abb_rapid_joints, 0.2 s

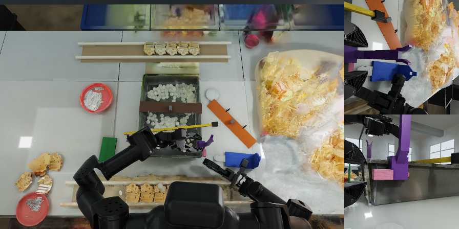R joints -1 -45 54 -72 -106 14 56, 289 -127 68, 54 84 0, 2 -1 -100, 30. L joints -35 37 -64 -102 27 20 -35, 366 -84 171, 1 -87 -50, -100 -2 1, 42. Camera 74 59 1389, 35 0 -94, 0 -100 0
T_ROB_R: MoveAbsJ [-1.2,-45.1,54.1,-72.0,-106.4,13.6,56.0], vmax, fine, tool0;
T_ROB_R: g_MoveTo 30.2;
T_ROB_L: MoveAbsJ [-35.4,37.5,-63.8,-102.4,27.1,20.5,-35.0], vmax, fine, tool0;
T_ROB_L: g_MoveTo 42.0;

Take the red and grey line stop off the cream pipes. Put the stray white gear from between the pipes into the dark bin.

T_ROB_R: MoveAbsJ [3.6,-47.6,53.8,-77.4,-106.8,10.0,54.1], vmax, fine, tool0;
T_ROB_R: g_MoveTo 31.0;
T_ROB_L: MoveAbsJ [-33.3,42.5,-62.6,-107.7,29.2,22.9,-32.7], vmax, fine, tool0;
T_ROB_L: g_MoveTo 42.4;
